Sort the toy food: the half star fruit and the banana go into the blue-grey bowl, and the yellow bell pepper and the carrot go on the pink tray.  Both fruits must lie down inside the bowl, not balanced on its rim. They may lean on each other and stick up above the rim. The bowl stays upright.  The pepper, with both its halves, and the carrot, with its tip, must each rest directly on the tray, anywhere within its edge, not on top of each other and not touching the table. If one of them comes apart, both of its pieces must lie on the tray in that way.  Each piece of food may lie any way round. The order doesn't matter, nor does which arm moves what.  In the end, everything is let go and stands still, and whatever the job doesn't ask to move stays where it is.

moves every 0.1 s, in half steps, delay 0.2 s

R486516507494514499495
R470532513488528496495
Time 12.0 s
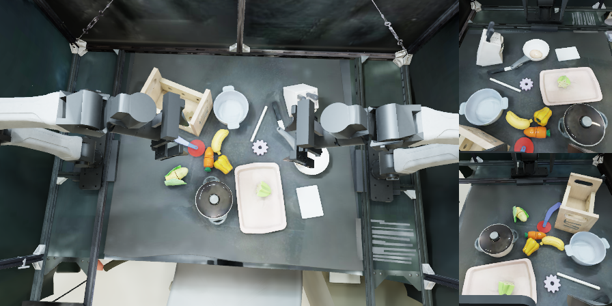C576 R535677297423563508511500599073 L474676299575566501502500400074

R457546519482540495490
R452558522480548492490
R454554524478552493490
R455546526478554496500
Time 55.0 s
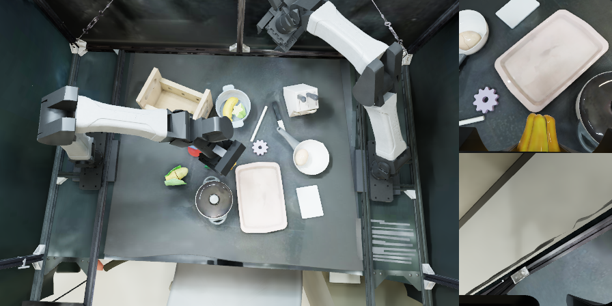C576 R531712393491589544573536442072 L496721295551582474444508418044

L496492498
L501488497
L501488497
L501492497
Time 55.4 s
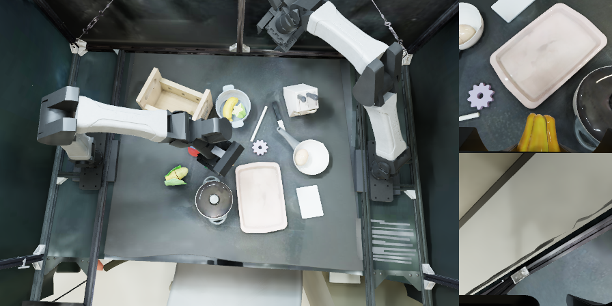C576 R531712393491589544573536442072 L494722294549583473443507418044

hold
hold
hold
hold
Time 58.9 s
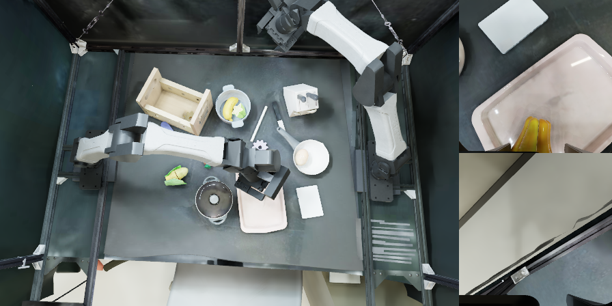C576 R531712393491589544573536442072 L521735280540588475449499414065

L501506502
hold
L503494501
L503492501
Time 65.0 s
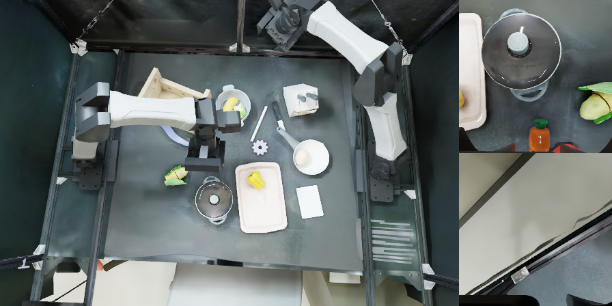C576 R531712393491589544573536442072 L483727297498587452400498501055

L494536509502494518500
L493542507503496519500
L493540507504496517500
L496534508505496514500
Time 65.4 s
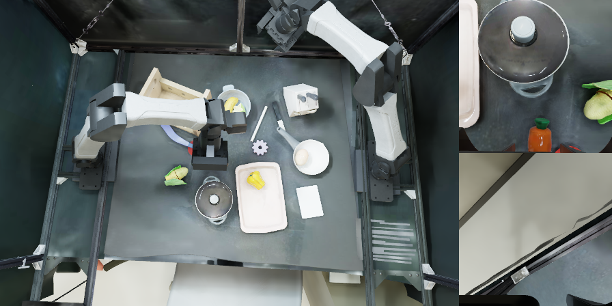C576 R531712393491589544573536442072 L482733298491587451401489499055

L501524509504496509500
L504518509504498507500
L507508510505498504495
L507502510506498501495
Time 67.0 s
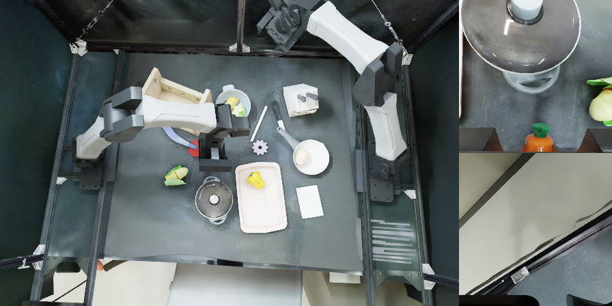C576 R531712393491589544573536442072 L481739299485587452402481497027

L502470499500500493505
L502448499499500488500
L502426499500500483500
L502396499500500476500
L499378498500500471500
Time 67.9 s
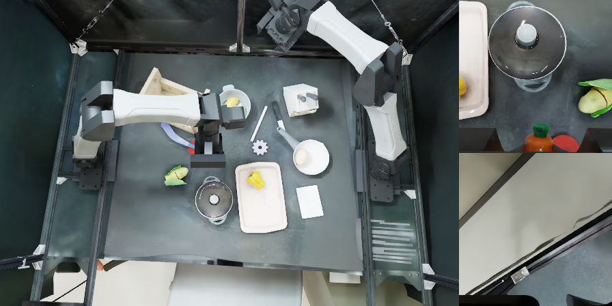C576 R531712393491589544573536442072 L482723299497589454400495496027

L494492492
L494492492
L494492492
L496492493
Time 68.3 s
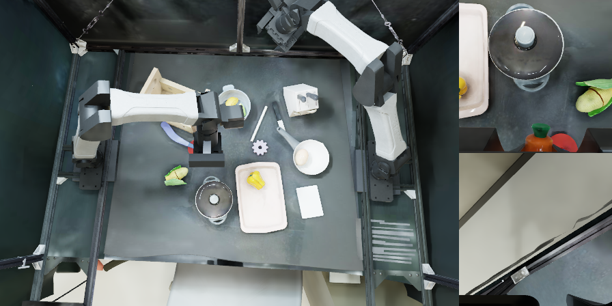C576 R531712393491589544573536442072 L482723299497588453400494497027

L499490496
L502490499
L503490501
L503494501
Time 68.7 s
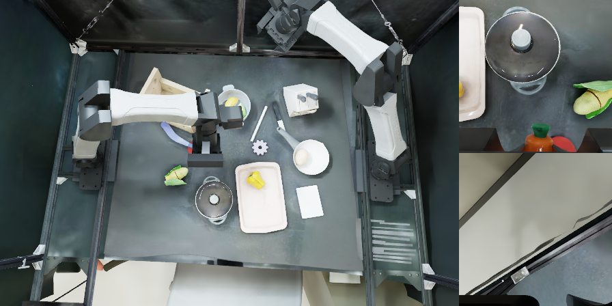C576 R531712393491589544573536442072 L481722298496588452400495498027

L501500502
hold
hold
L527494487500494500500
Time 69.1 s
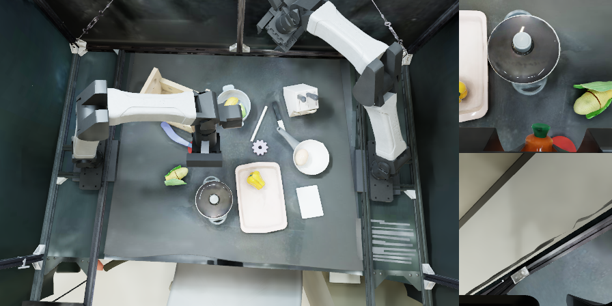C576 R531712393491589544573536442072 L481721298497588452400496497027

L551488473500490500500
L555488470502490499500
L565496461500486500500
L560506452498484508500
L570506450498480508500
L575504442499480506500
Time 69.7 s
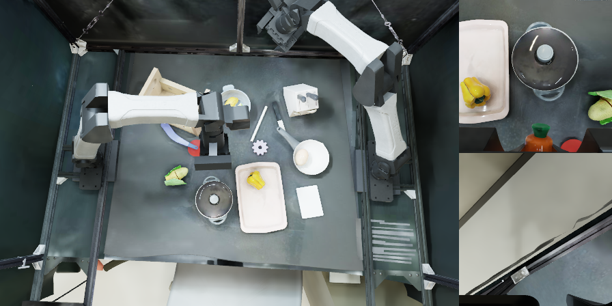C576 R531712393491589544573536442072 L493716294504588453400500491027

L567504438498478504500
L563506436496478505500
L557512430495478503500
L556516426496476501500
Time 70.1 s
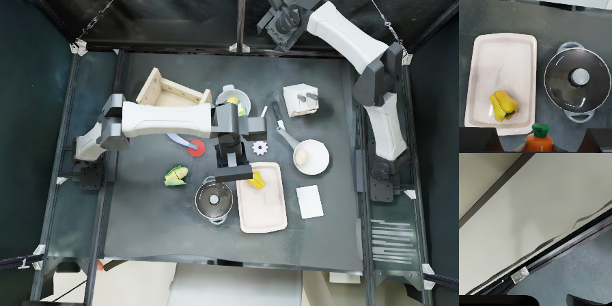C576 R531712393491589544573536442072 L504713286511588453401503484027

L551520422496476501500
L554522415496476498500
L557524413498476497500
L555528417498476497500
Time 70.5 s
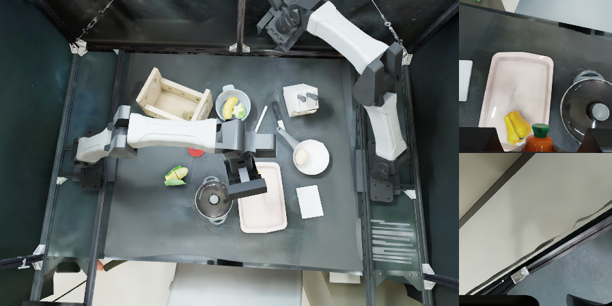C576 R531712393491589544573536442072 L511711274517586451403505475027

L553544421499474498500
L550560428500474500500
L548572431501474502500
L545590448502474503500
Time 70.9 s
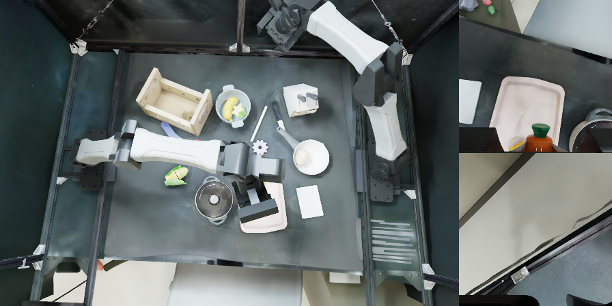C576 R531712393491589544573536442072 L517713261523584451406506467027

L537598465502476503500
L529590483504478502500
L520588491504482507500
L518582498507484510500
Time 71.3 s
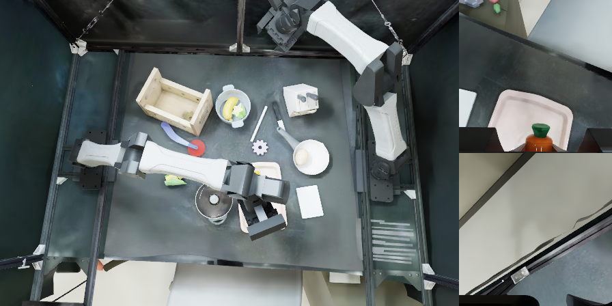C576 R531712393491589544573536442072 L520722254525584452409505459027

L515578497507486510500
L511570498507488510500
L506558498507490510500
L508548497506492506500
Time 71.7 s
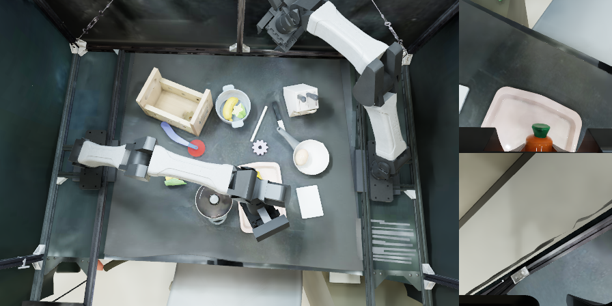C576 R531712393491589544573536442072 L521731254524586455411501454027

L508540497506494506500
L499544503507496507500
L496546505506496508500
L490552507507496510500
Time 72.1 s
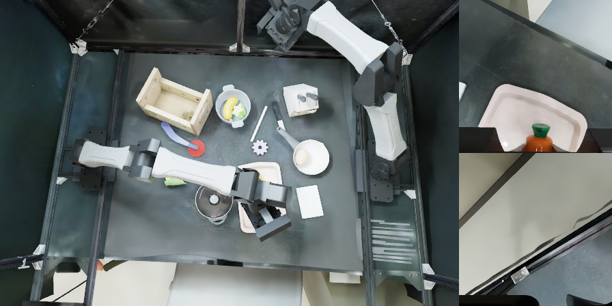C576 R531712393491589544573536442072 L523732254525586456412501453027

L489550505507496510500
L488550503507498510521
L492546503506498508521
L492544503506498508513
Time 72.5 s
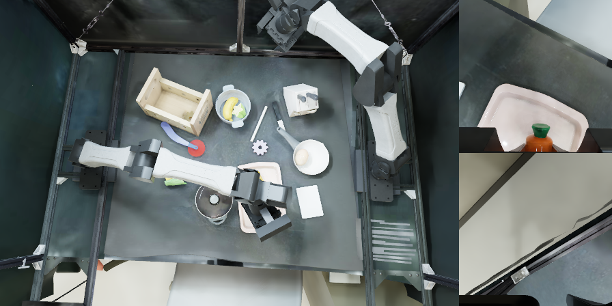C576 R531712393491589544573536442072 L522733254524587456412500453034

L492544503506498508500
L492544503506498508500
L494540502506498508500
L496530501503498505500
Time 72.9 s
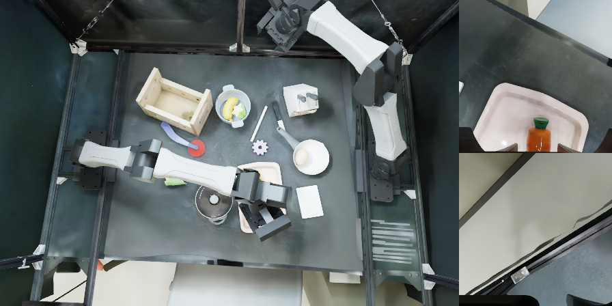C576 R531712393491589544573536442072 L522735255523587457412500453048

L498510501
L504490499
L503490498
L503490498
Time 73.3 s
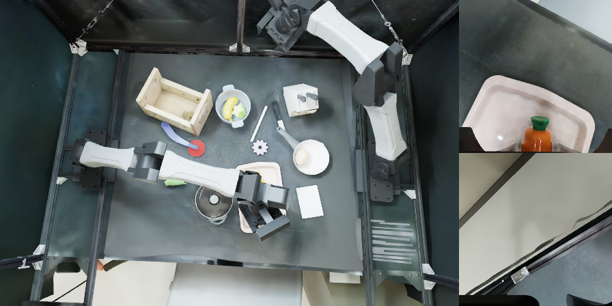C576 R531712393491589544573536442072 L521740255520589459412497452048

L504490499
L503492501
L503492501
L503492501
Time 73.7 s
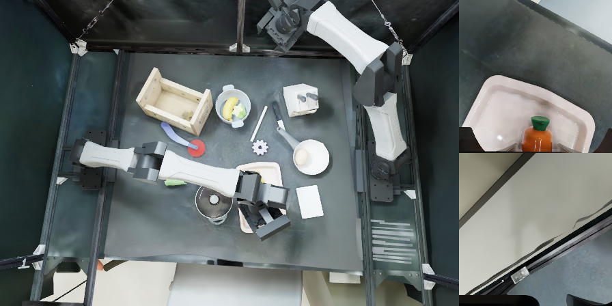C576 R531712393491589544573536442072 L521740255520589459413497451048

L503492501
L502492499
L502492499
L502492499
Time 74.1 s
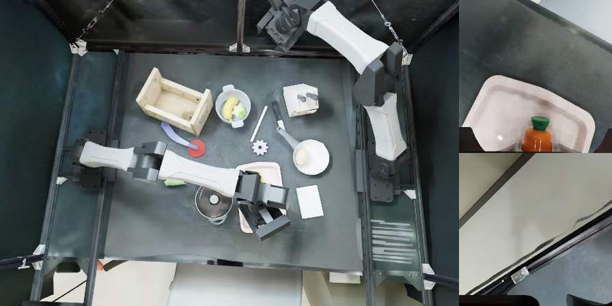C576 R531712393491589544573536442072 L521740255521589459413498451048

L503492501
L503492501
L503476501499500496500
L502458499498500494500
L503428498498500489500
L505404497494500485500
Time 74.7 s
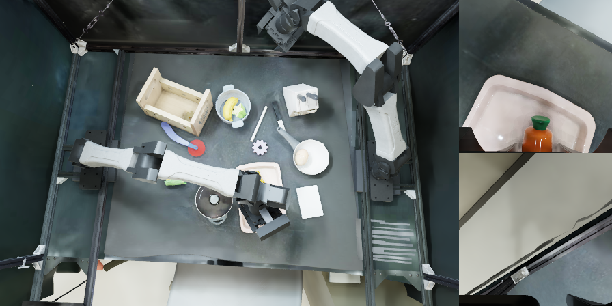C576 R531712393491589544573536442072 L521739256521589459413498451048

L491378501493500483510
L476366504493500483510
L443374512492502481521
L418390522491502480514
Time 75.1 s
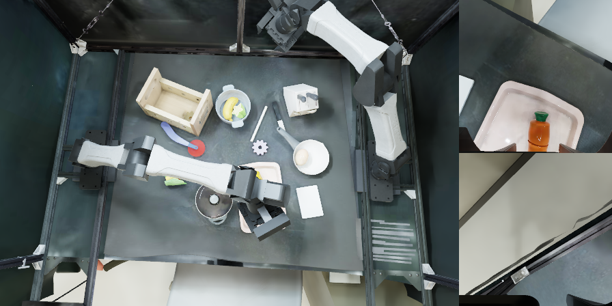C576 R531712393491589544573536442072 L520723256529586458413505451060

L435436518494502487508
L481466503494502487500
L522494493493502490500
L515520494
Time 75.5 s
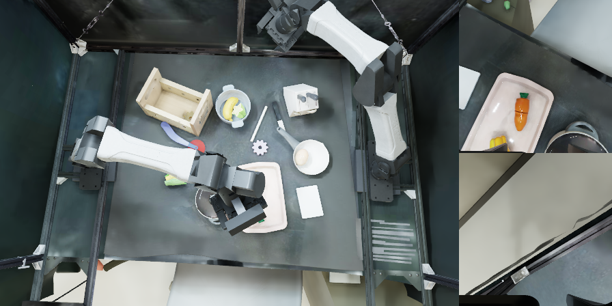C576 R531712393491589544573536442072 L508706259536582456414511451074

L505524497
L502526499497502507500
L502526499497502507500
L502524499
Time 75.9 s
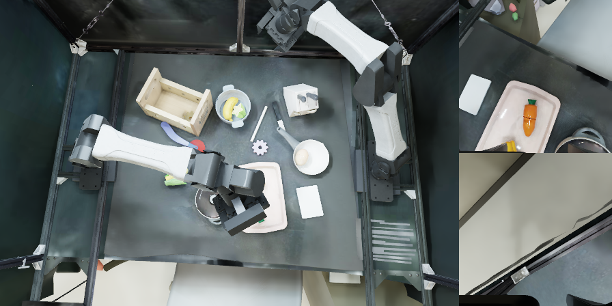C576 R531712393491589544573536442072 L510705258538581455414513451074

L499518498
L501506497
L501496497
L501494497
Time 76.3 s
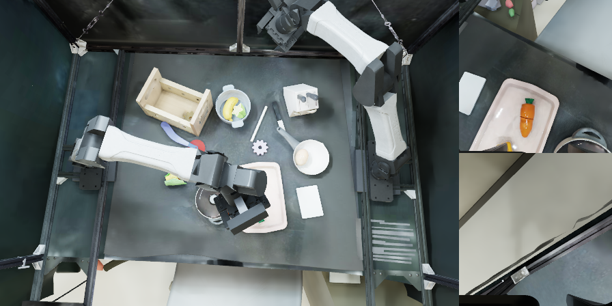C576 R531712393491589544573536442072 L510709258536581454413510451074

L500494500
L500494500
L500494500
L500496500
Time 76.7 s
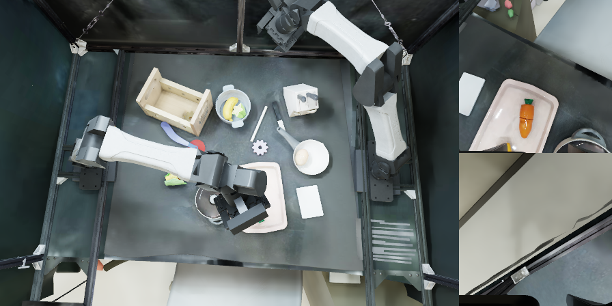C576 R531712393491589544573536442072 L510709258535581454413510451074

L500496500
L500496500
L500496500
L500496500
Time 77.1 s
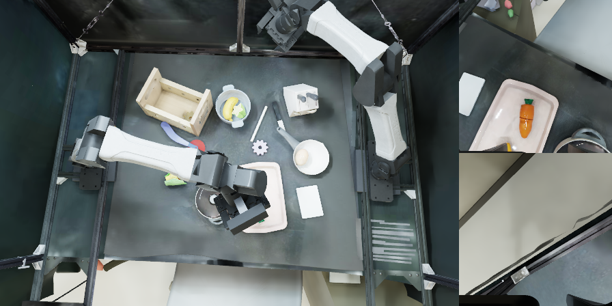C576 R531712393491589544573536442072 L510709258535581454413510451074

L500496500
L500496500
L500496500
L500496500
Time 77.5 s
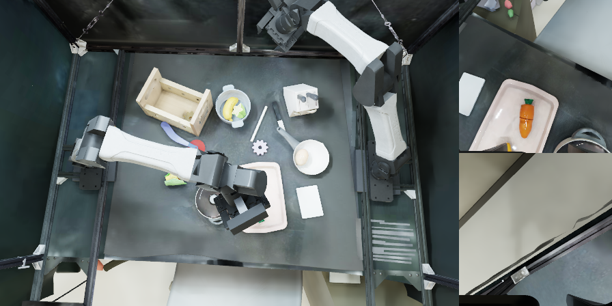C576 R531712393491589544573536442072 L510709258535581454413510451074

L500496500
hold
L500496500
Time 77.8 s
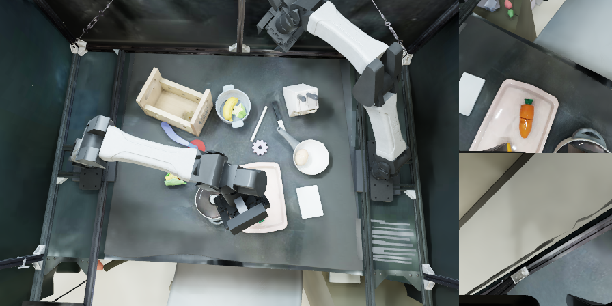C576 R531712393491589544573536442072 L510709258535581454413510451074

hold
L500496500
done
